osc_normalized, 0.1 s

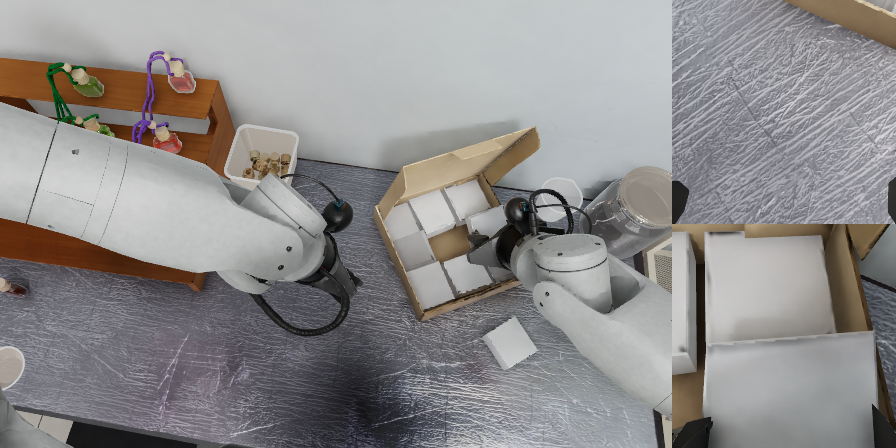R 475 -199 58, 58 17 -79, 39 -92 8, 59. L 340 59 140, 25 -18 -95, -58 -82 0, 82. Camera 106 9 815, 40 7 -91, 17 -99 0

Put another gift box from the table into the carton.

[0.006, 0.002, 0.004, -0.003, 0.004, 0.001, -0.35, 0.000, 0.000, 0.000, 0.000, 0.000, 0.000, -1.00]
